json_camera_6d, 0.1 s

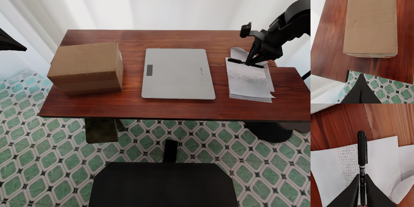R 348 -154 510, -19 44 88, 34 -81 48, 10. L -392 -162 403, 56 13 82, 15 96 -25, 0. Base. Camera 432, -1 -50 -87
{"right": {"position": [0.348, -0.154, 0.510], "rotation": [-0.923, -0.386, -0.001, 0.338, -0.810, 0.480], "gripper": 0.010}, "left": {"position": [-0.392, -0.162, 0.403], "rotation": [0.818, -0.259, -0.513, 0.148, 0.958, -0.247], "gripper": 0.000}, "base": [0.000, 0.000, 0.000]}

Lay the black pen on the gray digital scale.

{"right": {"position": [0.333, -0.153, 0.508], "rotation": [-0.924, -0.382, 0.005, 0.338, -0.812, 0.477], "gripper": 0.000}, "left": {"position": [-0.392, -0.162, 0.403], "rotation": [0.818, -0.259, -0.514, 0.148, 0.958, -0.247], "gripper": 0.000}, "base": [0.000, 0.000, 0.000]}
